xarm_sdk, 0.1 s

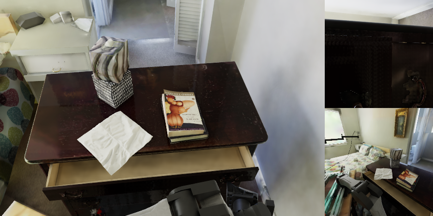R 445 -313 -108, 93 18 -31, -29 -17 -94, 4. Camera -102 -276 860, 62 26 -74, 39 -92 0
arm.set_servo_cartesian([445.3, -312.6, -107.7, -108.3, -6.0, -77.3])
arm.set_gripper_position(44)

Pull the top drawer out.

arm.set_servo_cartesian([403.9, -335.6, -110.3, -110.1, -6.4, -78.2])
arm.set_gripper_position(0)
